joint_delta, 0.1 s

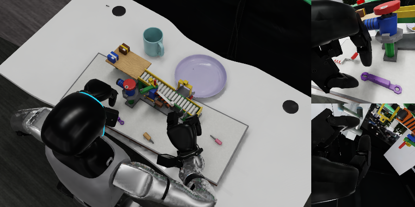R joints -29 -64 74 -6 -60 36 -66, 306 -107 184, 88 28 -39, -2 83 55, 21, tips -9 69 131, -7 100 128, -48 45 62. L joints -1 46 -40 -30 48 52 -12, 241 160 87, 2 -2 -100, -98 20 -2, 32, tips 5 -68 131, 6 -104 130, -40 -46 63. Camera -286 -384 1383, 42 27 -86, 55 -84 0

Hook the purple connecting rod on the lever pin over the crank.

R500500500500500500500498t500500500i500500500 L514506500502504505508506t500500500i500500500
